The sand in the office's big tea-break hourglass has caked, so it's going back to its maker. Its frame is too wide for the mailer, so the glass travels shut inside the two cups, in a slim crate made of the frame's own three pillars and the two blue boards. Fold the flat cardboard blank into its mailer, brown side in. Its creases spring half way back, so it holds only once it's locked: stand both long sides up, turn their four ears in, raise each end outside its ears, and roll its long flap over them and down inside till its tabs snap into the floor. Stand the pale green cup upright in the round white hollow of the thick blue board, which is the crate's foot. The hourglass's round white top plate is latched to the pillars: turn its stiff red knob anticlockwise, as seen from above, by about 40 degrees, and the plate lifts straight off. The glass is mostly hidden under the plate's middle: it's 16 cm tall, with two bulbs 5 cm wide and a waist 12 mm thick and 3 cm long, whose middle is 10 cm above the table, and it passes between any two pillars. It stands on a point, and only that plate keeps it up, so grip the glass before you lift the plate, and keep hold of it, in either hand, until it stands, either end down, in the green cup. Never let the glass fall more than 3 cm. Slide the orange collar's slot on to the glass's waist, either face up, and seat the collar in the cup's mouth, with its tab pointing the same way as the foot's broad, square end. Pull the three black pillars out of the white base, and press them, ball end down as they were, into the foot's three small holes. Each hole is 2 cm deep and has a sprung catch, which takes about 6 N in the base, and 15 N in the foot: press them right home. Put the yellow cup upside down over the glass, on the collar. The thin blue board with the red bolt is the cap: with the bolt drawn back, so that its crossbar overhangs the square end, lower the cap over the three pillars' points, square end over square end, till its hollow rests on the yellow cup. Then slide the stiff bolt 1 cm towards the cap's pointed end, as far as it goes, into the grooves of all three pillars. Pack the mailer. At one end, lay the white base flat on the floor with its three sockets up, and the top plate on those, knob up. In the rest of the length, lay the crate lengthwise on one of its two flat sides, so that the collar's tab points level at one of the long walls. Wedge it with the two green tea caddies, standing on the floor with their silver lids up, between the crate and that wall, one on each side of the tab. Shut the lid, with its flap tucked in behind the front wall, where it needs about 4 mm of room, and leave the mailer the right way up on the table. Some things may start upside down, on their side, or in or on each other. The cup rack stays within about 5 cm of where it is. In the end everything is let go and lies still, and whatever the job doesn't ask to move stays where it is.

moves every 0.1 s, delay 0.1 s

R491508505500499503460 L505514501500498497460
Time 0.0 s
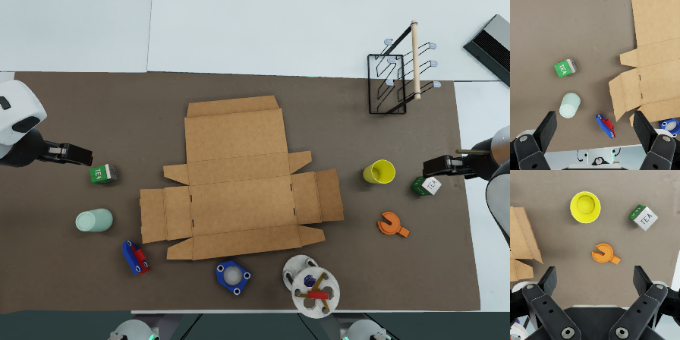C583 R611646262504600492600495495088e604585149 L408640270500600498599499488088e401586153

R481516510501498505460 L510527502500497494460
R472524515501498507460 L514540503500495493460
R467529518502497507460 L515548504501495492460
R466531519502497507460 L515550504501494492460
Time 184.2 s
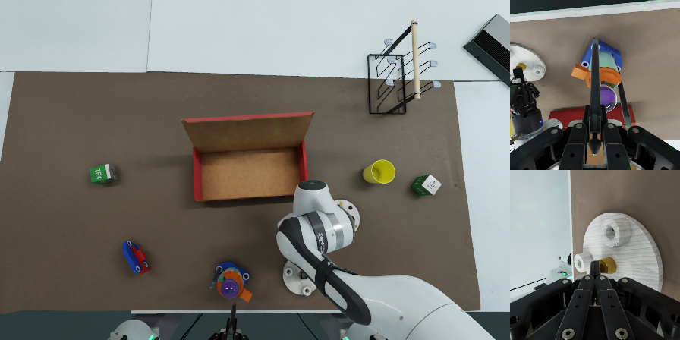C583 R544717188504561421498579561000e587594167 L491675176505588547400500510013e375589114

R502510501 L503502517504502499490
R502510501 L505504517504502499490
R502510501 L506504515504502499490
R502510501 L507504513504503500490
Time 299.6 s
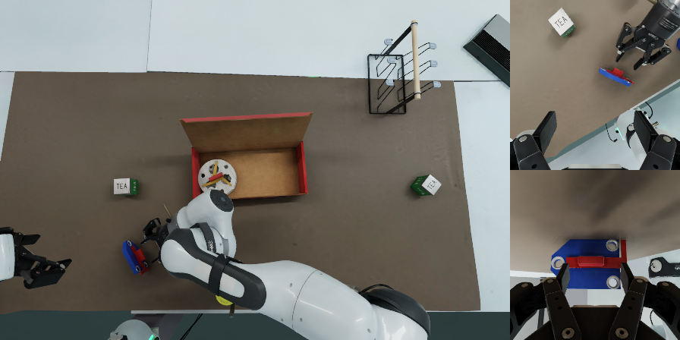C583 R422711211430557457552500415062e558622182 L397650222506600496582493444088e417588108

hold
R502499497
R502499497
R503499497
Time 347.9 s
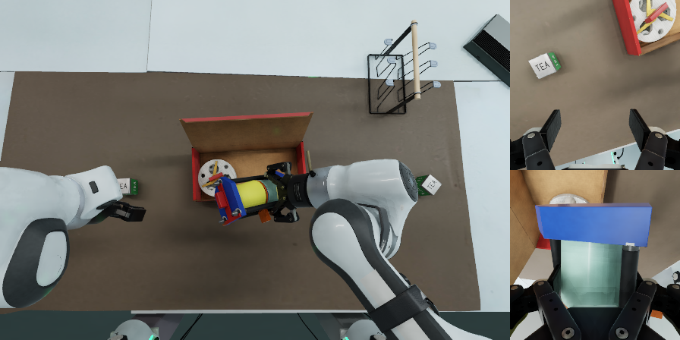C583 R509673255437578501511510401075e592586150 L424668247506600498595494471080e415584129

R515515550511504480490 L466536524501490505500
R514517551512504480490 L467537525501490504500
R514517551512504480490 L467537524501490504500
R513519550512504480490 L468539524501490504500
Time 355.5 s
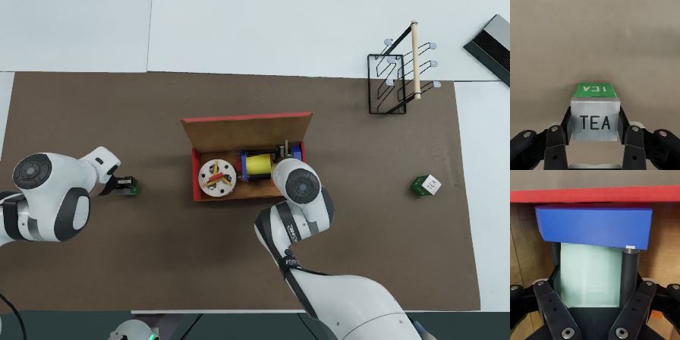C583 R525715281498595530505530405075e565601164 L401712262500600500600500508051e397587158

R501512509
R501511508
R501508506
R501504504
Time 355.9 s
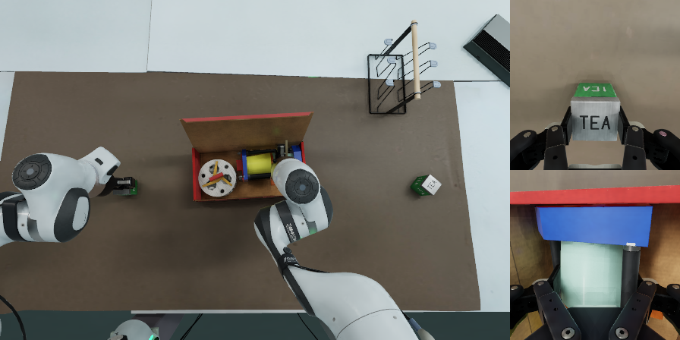C583 R525717282498595532504532405075e564602165 L401712262500600500600500508051e397587158

R502504502
R502504501
R502504501
R502504500
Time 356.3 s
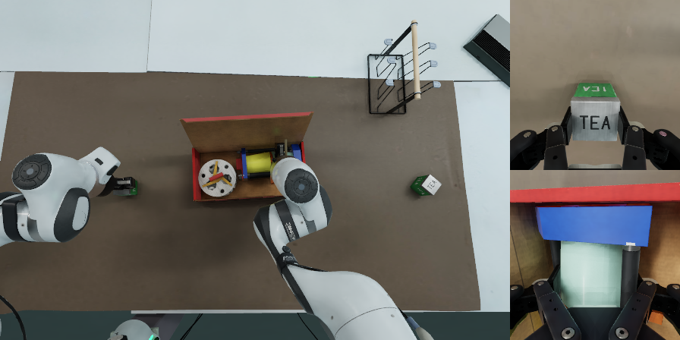C583 R525717283498595532504532405075e564603165 L401712262500600500600500509051e397587158

R502504500
R502503500
R502503500
R502503500
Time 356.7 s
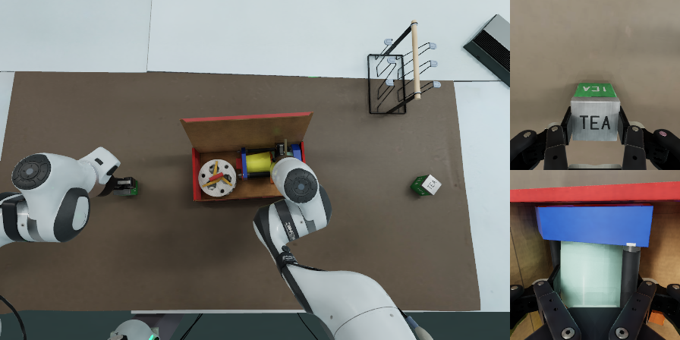C583 R525717283498595532504532405075e564603165 L401712262500600500600500508051e397587158

R502503500
R502503500
R502503499500500500514
R502503499500500500513
R502503499500500500513
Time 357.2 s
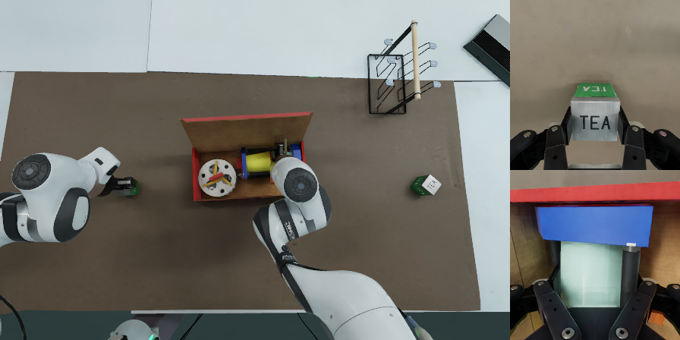C583 R525718283498595532504532405078e564603165 L401712262500600500600500508051e397587158

R502503499500500500509
R498499499
R498498497
R498498497
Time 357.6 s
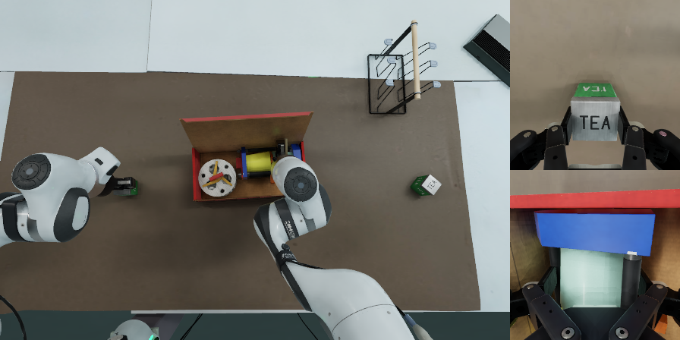C583 R526719284499595532504532405088e563603166 L401712262500600500600500508051e397587158

R498498497
R498498497
R498498497
R498498497
R498487493 L500485500
R499476490 L500470500
R499459484 L514454501
R501444478 L528444502
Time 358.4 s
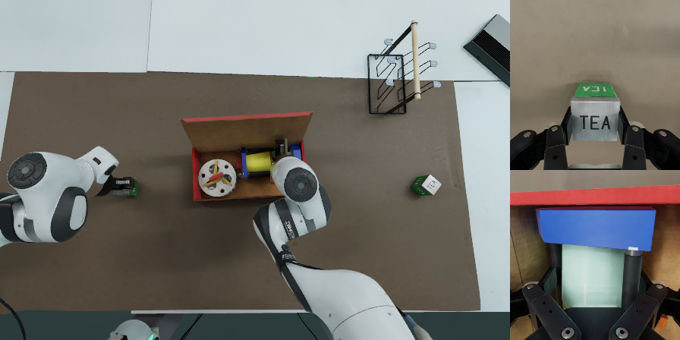C583 R525716284498594533505533406088e565602164 L402707262502600499600499508051e399587155

R514444474498498499493 L540450501
R526450472496497499493 L547461500
R536459472496496498493 L548472500500500501490
R533472477496497498500 L534485501
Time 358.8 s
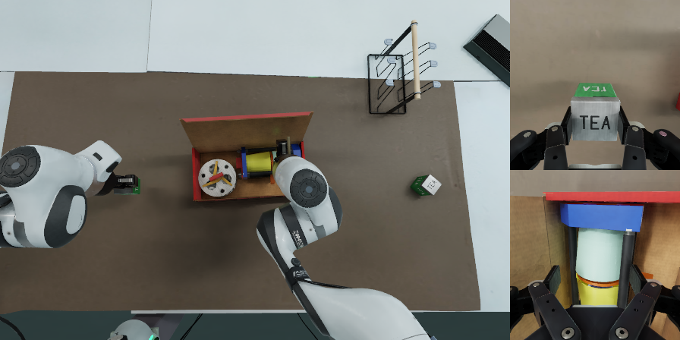C583 R528701280497595532508532406080e571596159 L414692261500600500600500506051e404585149

R536479479496495498500 L534489503
R539484480496494498500 L536489505
R546485481496493497500 L542487505
R539487483497494498500 L535489505
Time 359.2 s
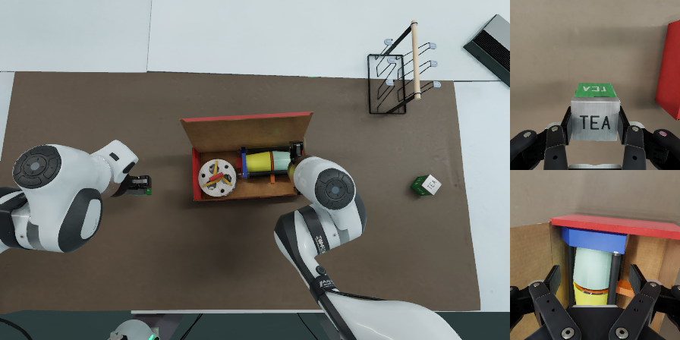C583 R537697277497596529513529405080e579591156 L424689260500600500600500506051e407585148

R540486483497494498500 L538489505
R542486483497493498500 L539490506
R547485482496492498500 L544489506
R539487484497494498500 L536493507500499500490
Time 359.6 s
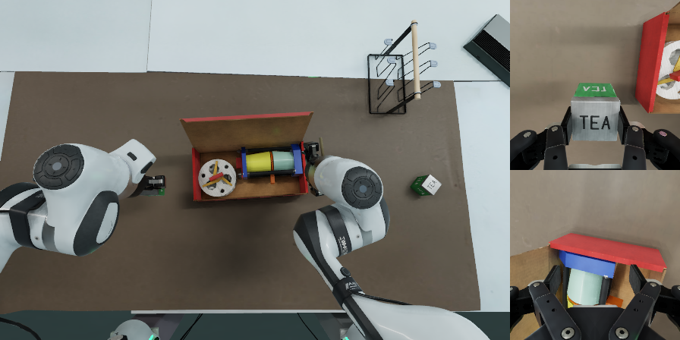C583 R548694276497596527519527406080e586588154 L436684259500600500600500506051e408585147

R540487484497494498500 L538494508
R542488483497493498500 L539495510
R546489483496492498500 L544495511
R538491484497494499500 L535498512
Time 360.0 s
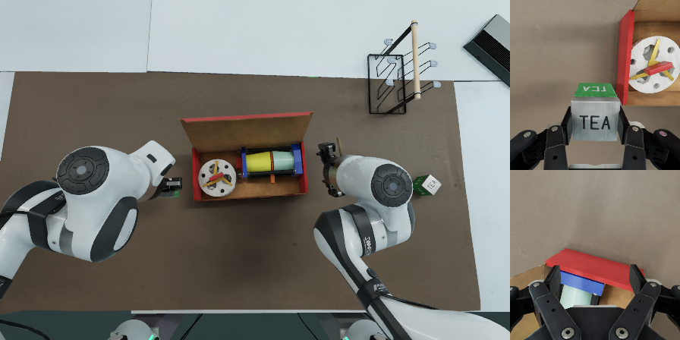C583 R559692274496597524525524406080e592587152 L447681258500600501600500505051e409585147

R540490484497494499500 L537499514
R542491484497494498500 L538500515
R547491483496493498500 L544499515
R538492485497494498500 L536501515
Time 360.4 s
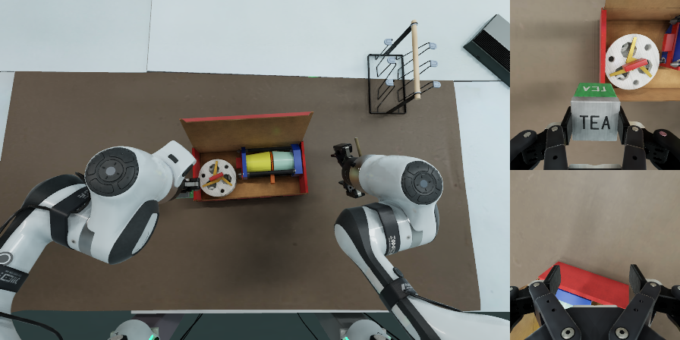C583 R570691273496598522531522407080e597585150 L459679258500600501600500505051e409586151

R539492484497494499500 L539501515
R540492484497493498500 L540501515
R545493484496492498500 L546501515
R537493485497494498500 L538502515
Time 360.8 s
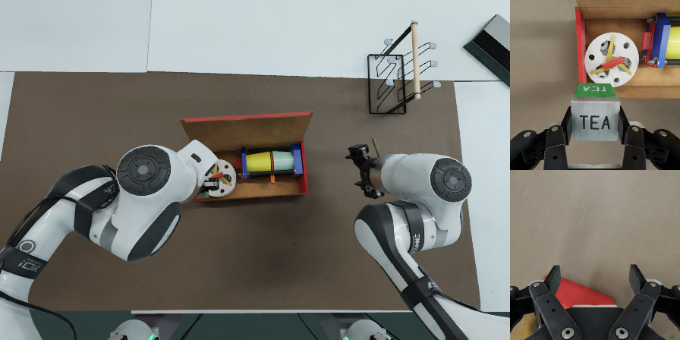C583 R581690272496598519537519409080e601585149 L470677257500600501600500505051e409587156

R539494485497494499500 L540503515
R540494484497494499500 L542505516
R546495484496493498500 L547505516
R537495485497494499500 L539506516
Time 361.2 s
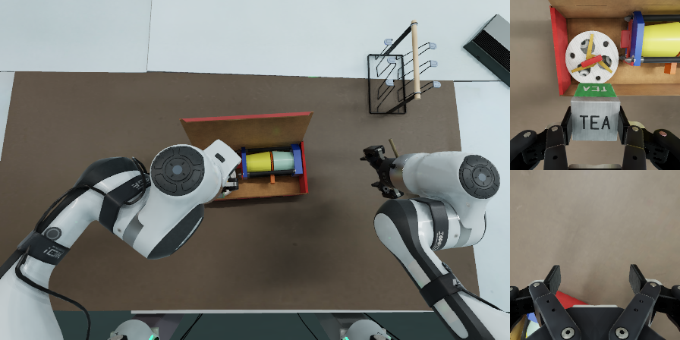C583 R592690270496599517542517411080e604585148 L481676257499600501600501505051e409590162

R537495485497494499500 L541508516499499499490
R539495485497493499500 L543511517
R544496484496493499500 L547512517
R535496486497494499500 L539512517e515525537
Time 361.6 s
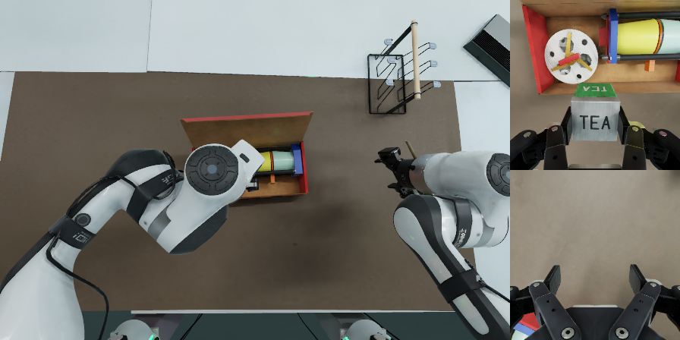C583 R603690269497599514548514414080e606584147 L493676257500600500600500503051e412593169

R537496487497494499500 L536517517
R538496487496494499500 L533521518
R543497487496493499500 L534523517
R548498488496493499500 L529527516
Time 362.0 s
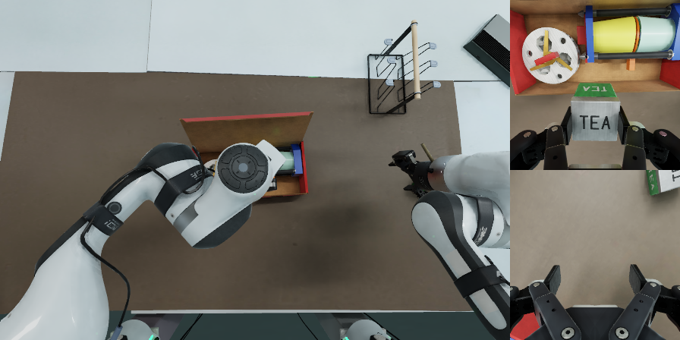C583 R614691267497599512554511417080e608584147 L503678257501600499600499503051e415597175

R550500490496493499500 L523530516
R549502491495493499500 L516531517
R548506492495493498500 L511528518
R549510494494493497500 L508524518502498500490
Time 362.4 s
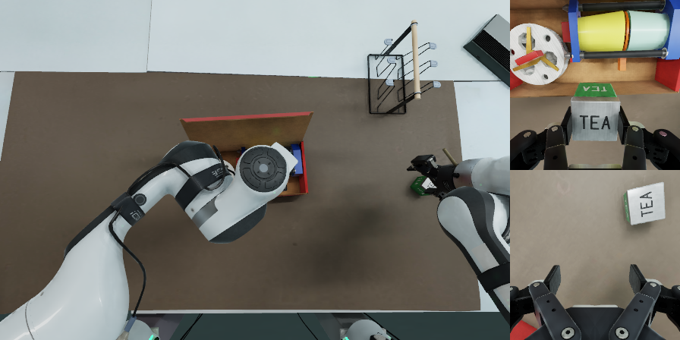C583 R629691264496599510561510422080e609585148 L507684256500600497600500503051e418601179

R548512495494494497500 L508520517503498500490
R535510497495496497500 L507516517503498500490
R531511498495496497500 L507514516503498500490
R525512497495496497500 L507513515503497500490
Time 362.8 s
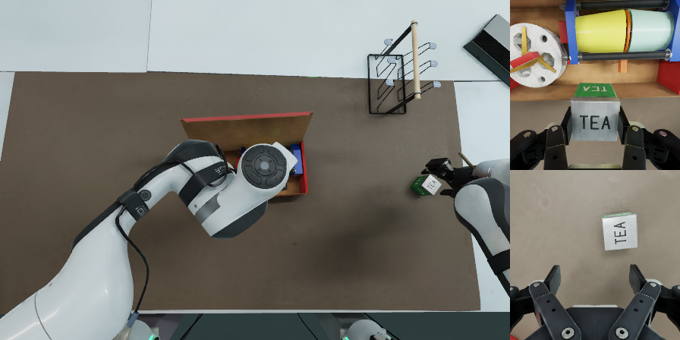C583 R640695263497600507566507426080e606586153 L508686257500600497600500503051e418602180

R524512497495495498500 L507513515503497500490
R523511496495496498500 L507513515503497500490
R519508496495497498500 L507513515503498500490
R514507497496498498500 L507512513
